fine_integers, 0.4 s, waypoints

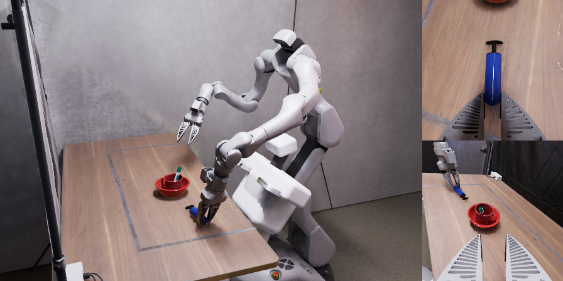R 521 -83 189, 57 57 -59, 80 -54 25, 49. L 582 410 27, 18 -27 -95, -97 -21 -13, 34. Camera 1015 1691 861, -32 -88 -34, -94 34 0
52078,-8322,18896,-22401,-13699,-12940,4946,58174,40991,2733,23239,-19143,4810,3382

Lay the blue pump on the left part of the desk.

52076,-8316,18908,-22344,-13687,-12915,5052,58618,40888,2959,23169,-19205,4912,1811
